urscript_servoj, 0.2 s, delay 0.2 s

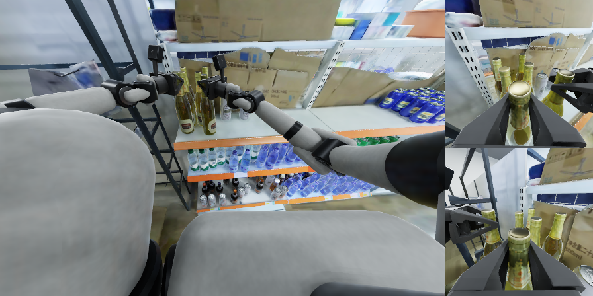R joints -41 14 -38 -99 44 15 -3, 632 144 1058, 61 79 5, 79 -61 -2, 29. L joints -48 78 -40 -115 80 2 0, 622 240 1068, 91 -39 -15, -40 -92 -1, 30. Torso joints 651. Base. Camera 65 62 1240, 70 0 -71, -1 -100 0
servoj([-0.7101, 0.2369, -0.6662, -1.7199, 0.7727, 0.2533, -0.0452]) # right
rq_move(172) # right
servoj([-0.8300, 1.3556, -0.6945, -2.0011, 1.4033, 0.0393, 0.0027]) # left
rq_move(171) # left
set_torso([0.651])
set_base([0.000, 0.000, 0.0000])

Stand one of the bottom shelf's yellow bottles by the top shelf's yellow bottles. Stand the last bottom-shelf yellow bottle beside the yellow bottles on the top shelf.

servoj([-0.6794, 0.2272, -0.6671, -1.7217, 0.7222, 0.1970, -0.0514]) # right
rq_move(255) # right
servoj([-0.7912, 1.3474, -0.7102, -1.9977, 1.3723, -0.0050, 0.0146]) # left
rq_move(255) # left
set_base([0.000, 0.000, -0.0002])
